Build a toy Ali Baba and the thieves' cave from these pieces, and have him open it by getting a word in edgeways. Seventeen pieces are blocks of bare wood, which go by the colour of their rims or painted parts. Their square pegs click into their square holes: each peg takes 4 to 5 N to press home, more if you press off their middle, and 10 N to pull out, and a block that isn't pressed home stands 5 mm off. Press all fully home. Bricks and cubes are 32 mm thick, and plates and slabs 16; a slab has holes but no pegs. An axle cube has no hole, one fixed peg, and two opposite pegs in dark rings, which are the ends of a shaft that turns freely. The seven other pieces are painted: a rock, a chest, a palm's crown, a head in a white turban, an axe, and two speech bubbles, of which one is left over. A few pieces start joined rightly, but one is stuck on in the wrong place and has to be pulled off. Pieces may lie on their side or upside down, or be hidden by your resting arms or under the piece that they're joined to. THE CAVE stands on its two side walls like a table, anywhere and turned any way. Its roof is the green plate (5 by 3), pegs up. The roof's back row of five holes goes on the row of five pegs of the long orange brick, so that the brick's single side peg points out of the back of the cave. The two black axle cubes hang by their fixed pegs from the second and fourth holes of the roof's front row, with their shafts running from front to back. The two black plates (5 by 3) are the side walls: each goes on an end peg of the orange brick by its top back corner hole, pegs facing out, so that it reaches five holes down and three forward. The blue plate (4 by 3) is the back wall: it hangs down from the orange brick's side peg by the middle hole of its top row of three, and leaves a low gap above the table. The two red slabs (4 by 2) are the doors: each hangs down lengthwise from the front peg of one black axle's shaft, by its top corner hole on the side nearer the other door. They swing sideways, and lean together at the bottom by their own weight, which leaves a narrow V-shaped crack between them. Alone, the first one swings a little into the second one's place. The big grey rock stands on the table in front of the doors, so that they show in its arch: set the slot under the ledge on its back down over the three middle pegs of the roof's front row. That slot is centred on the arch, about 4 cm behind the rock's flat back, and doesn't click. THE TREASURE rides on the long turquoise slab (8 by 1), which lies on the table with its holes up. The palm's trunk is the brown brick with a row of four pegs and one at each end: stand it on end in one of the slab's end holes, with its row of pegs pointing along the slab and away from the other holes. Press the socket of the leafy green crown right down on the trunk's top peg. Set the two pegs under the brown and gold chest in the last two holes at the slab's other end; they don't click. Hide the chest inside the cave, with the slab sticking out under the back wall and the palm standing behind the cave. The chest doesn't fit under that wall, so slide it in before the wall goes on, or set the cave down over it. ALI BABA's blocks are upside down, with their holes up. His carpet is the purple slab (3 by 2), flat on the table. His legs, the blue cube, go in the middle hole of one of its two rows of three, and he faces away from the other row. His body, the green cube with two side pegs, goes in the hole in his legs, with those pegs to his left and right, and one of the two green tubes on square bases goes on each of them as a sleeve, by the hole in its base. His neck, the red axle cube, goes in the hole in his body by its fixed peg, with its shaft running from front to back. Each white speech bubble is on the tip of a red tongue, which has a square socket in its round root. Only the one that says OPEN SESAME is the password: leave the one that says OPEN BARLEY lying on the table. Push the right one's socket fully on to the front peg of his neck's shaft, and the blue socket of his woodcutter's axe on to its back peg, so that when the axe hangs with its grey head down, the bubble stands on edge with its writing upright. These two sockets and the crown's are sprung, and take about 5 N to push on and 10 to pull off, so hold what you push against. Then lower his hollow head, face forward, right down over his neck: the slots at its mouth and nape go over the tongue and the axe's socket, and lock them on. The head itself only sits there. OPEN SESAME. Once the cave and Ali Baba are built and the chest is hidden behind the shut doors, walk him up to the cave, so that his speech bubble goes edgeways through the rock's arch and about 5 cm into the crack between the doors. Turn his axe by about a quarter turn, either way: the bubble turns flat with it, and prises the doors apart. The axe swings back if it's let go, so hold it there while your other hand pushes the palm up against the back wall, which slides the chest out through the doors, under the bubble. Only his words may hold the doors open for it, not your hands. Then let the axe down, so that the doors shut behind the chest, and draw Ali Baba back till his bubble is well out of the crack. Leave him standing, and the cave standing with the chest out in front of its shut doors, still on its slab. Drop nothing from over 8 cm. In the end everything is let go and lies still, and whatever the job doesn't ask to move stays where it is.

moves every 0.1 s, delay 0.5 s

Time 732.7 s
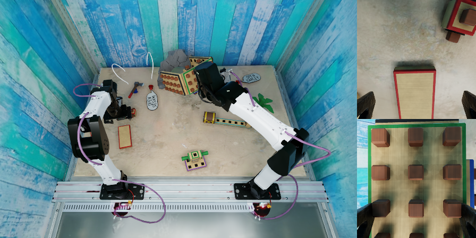C560 R520659392489552585530583454078 L421719373501600506598498519087

L498520495497499501500
L498517496
L499515497
L499514495
L499514494497499500500
L499512493497499500500
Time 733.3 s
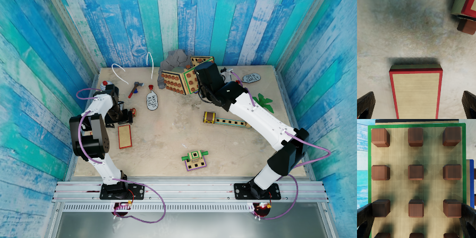C560 R520659393491551586530583454078 L421727370501600501598499520087

L499511493497499500500
L499511493497499500500
L499512493497499500500
L499512492496499500500
L500512492496499500500
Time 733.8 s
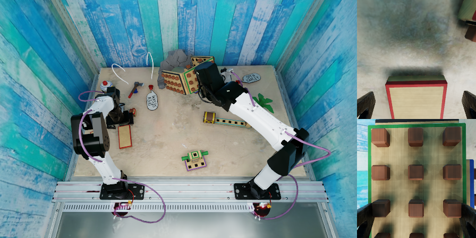C560 R521659393491551586530583454078 L421731371501600502598499520087

L499509492496499500500
L500506492496499500500
L500505492496499500500
L500504492496499500500
L499504492496499500500
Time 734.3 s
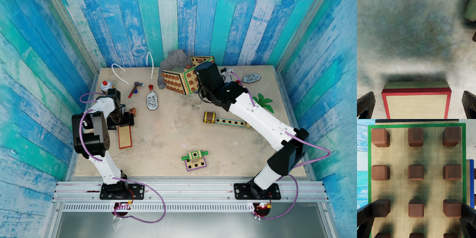C560 R521659393491551586530583454078 L421734371501600502598499520087

L500504492496499500500
L500504492496499500500
L500504492496499500500
L500504492496499500500
L499504492497499500500
L500503492497499500500
L500502493
L499501495
L499501495
L499501495
L499501495
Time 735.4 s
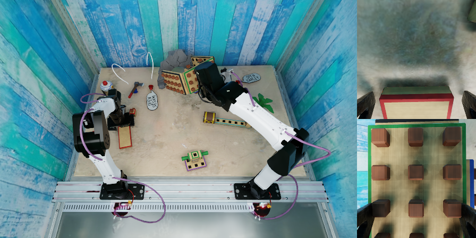C560 R521659393491551586530583454078 L421735371501600502598499520087

L499501495
L499501495
L499501495
L500501495
L500500496
L500500496
L500500496
L500500496
L500500496
L500500496
L500500496
L501500497
L500500497
L500500497
L501500498
L501500498
L501500498
L501500498
L501500498
L501500498
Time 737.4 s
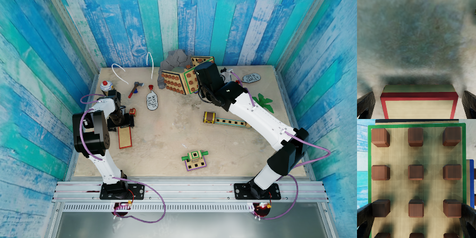C560 R520659393491551586530583454078 L420735370500600501598500521087

L501500498
hold
hold
L501500498499500500460
L501500498499500500460
L501500500500501500460
L501500501500501500460
L501500501500501500460
L501500501500501500460
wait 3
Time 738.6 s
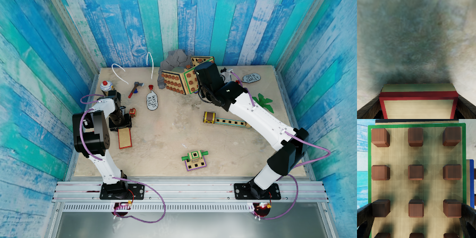C560 R520659393491551586530583454078 L420736369500600500598500521063

hold
R504495508500499496490 L501489501
R508491516500498493490 L500478501
R515485525499495488490 L501467502501501500490
R523484529498493483490 L501455511505501500490
R518491519497493485490 L501459514508501500490
R518494514496490483490 L506460518512503500490
R518495511494488481490 L512462521515505500490
R518494514493486481490 L516462526517507500490
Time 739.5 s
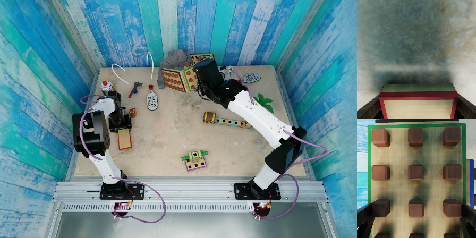C560 R522656398493549587532583455077 L421734366501600494598500521063

R523489513495485481490 L523461532521510499490
R529487509495485480490 L526461536523511498490
R527488505495484480490 L528462538525511498490
R525485500496482480490 L531464543528512497490
R523485495497480480490 L535464545530513496490
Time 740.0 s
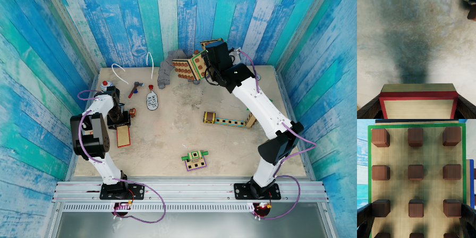C560 R531648407498549587545578457077 L422727368500600497598500519063

R517489492496480482490 L533467543528513495490
R515487486497478482490 L538469540529514494490
R513482482499477482490 L543470539530515492490
R507487482499478485490 L540471535527514492490
R504484475500477485490 L544466537529515491490
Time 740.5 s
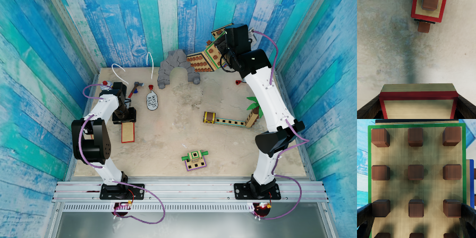C560 R545638413500548588563568463077 L430720373500599511600499508063

R501478468502476485490 L547463538531515490490
R498475466503478488490 L543465533529514491490
R495470460506476489490 L547461532530515490490
R493470457507475489490 L550458533531516489490
R491477462506477490490 L546458531529515489490
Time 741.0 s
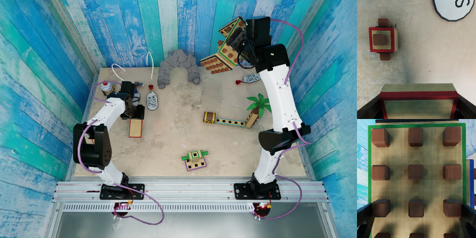C560 R556633412496550586582551474077 L442717380506595530600496493063

R487492465502477489490 L550456528531516488490
R482507470499475487490 L552453526532516487490
R481515476497477489490 L548453523530515488490
R477524476495477488490 L552448522531516487490
R474527475495476488490 L554445521533517485490
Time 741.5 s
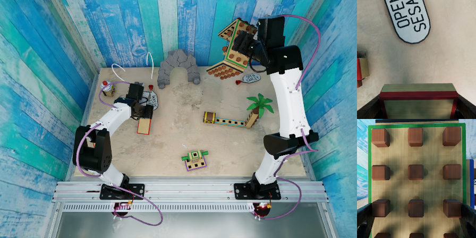C560 R558628404489550586591539489077 L454716384515589543598493479063

R477521476496478490490 L549447518531515486490
R473523477496477491490 L551445514531516485490
R469526477496476491490 L551442512532516484490
R469529477495477492490 L550440510531516484490
R469532479494478492490 L551438507531516483490
